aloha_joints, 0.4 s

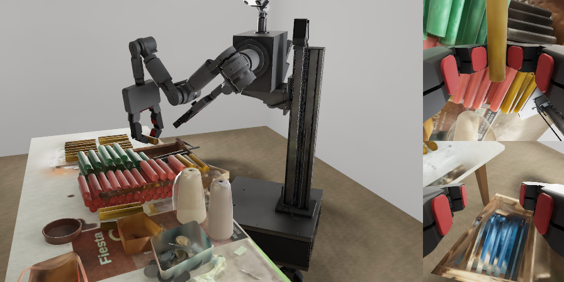R joints 105 -89 72 89 -13 -57 -157, 707 -427 75, 75 -3 -66, -4 -100 0, 106. L joints -140 -108 100 -86 -6 136 -3, 538 289 209, -2 -14 -99, -40 -90 13, 6. Torso joints 474. Base. Head 44 48. Camera -380 1855 863, 33 -88 -34, -93 -36 0
[-2.436, -1.878, 1.743, -1.501, -0.100, 2.374, -0.050, 0.06, 1.826, -1.559, 1.261, 1.555, -0.225, -1.003, -2.736, 1.00, 0.474, 0.000, 0.000, 0.000, 0.766, 0.837]

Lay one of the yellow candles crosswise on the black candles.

[-2.324, -1.818, 2.083, -1.505, -0.374, 2.156, -0.129, 0.00, 1.826, -1.559, 1.261, 1.555, -0.225, -1.003, -2.736, 1.00, 0.474, 0.000, 0.000, 0.000, 0.765, 0.837]
